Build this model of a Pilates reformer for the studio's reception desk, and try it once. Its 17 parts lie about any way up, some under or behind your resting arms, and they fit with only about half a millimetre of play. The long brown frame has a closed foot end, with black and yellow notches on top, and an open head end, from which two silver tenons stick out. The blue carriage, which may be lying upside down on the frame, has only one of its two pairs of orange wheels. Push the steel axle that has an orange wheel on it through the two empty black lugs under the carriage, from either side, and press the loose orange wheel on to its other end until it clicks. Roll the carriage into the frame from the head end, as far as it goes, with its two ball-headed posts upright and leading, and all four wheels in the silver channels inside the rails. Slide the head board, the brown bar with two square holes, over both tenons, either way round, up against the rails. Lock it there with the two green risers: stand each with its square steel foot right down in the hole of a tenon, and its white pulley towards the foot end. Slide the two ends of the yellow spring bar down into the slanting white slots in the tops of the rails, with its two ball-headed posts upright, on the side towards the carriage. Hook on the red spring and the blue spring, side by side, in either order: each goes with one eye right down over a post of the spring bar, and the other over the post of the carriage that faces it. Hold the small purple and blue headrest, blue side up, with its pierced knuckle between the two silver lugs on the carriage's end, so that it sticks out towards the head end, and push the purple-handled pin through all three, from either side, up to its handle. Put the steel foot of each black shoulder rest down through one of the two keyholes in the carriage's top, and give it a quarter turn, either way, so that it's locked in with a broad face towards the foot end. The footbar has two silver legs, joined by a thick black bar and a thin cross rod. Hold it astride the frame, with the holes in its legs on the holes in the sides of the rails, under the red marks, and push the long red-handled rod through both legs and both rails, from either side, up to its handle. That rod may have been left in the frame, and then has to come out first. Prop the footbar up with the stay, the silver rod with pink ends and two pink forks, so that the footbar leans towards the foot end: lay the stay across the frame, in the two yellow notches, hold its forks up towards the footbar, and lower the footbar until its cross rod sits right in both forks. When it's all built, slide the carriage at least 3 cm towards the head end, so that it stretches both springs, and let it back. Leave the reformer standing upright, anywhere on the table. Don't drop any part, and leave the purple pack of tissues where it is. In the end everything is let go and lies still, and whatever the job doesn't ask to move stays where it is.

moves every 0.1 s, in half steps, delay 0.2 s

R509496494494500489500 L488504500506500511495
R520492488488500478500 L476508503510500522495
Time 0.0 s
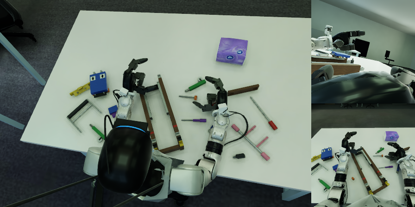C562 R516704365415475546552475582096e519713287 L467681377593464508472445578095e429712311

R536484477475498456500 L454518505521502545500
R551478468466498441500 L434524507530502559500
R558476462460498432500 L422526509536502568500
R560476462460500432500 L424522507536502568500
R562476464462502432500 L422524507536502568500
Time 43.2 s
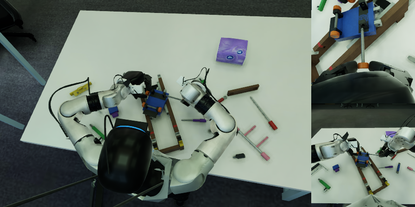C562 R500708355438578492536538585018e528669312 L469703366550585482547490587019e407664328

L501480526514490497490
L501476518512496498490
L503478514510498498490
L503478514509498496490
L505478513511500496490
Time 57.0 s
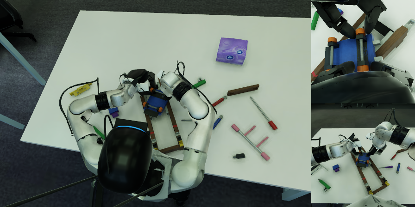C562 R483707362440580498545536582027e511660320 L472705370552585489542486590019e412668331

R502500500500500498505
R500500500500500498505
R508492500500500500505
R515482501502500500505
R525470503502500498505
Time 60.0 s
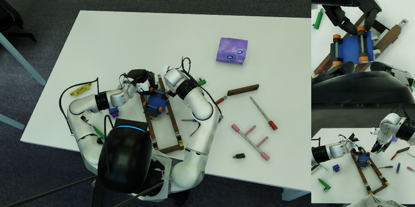C562 R488701362440580498545536582024e514656318 L472705371552585489542486590019e412668331

R500524492
R498516492
R497514494
R499514494
R499516494
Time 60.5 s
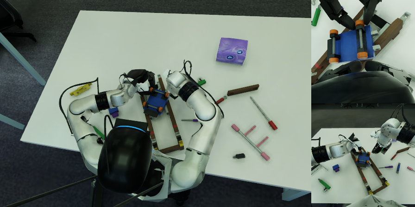C562 R489705361441580498546536582005e516659318 L472705371552585489542486590019e412668331

R497510496
R497510496
R497512496
R497510496
R494506501
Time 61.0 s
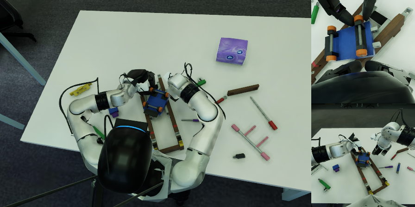C562 R489708359441580498545536582005e517660318 L472705371552585489542486590019e412668331

R494504501
R496504503
R496502501
hold
hold
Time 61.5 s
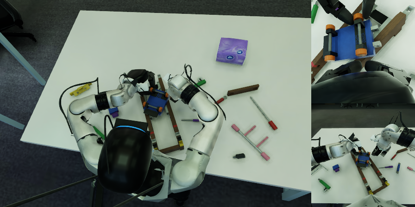C562 R489709360440580498545536582005e517661318 L472705371552585489542486590019e412668331

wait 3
R496500503
R493500503
R491500504 L502500500
R491500504
R493496505 L506500497
R493494505 L507500497
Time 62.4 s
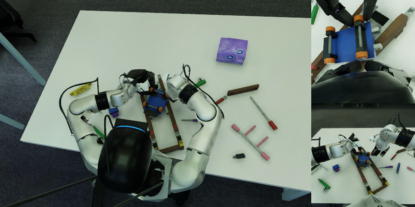C562 R487709360440580498545536582005e516662319 L472705371552585489542486590019e412668331

R493492505 L509500494
R491492504 L513500491
R491492504 L515500491
R491492506 L517500491
R491492506 L516500489
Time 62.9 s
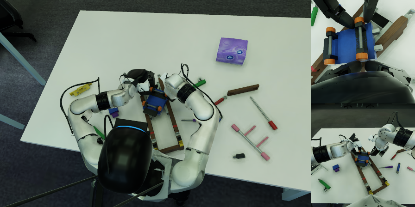C562 R486709360440580498546536581005e514662319 L472705371551585491540485591019e413669332

R493492503 L516500489497504496490
R493492503 L516500489497506496490
R493492503 L516500489497506496490
R493492505 L516500487495506497490
R493494503 L514500487495506497490
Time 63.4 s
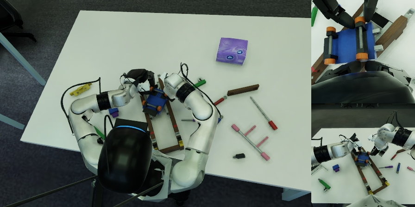C562 R486709360441581497546537581005e514661319 L472705372551586493539485591019e413669332

R493494503 L512500489497506496490
R493494503 L512500489497506496490
R493494503 L512500489497506496490
R493494503 L514500489497506496490
R498498502 L510500490497506496522
R504500499 L505500493497506496522
R507500497 L505500493497506496518
R518504490 L493502503500498502511
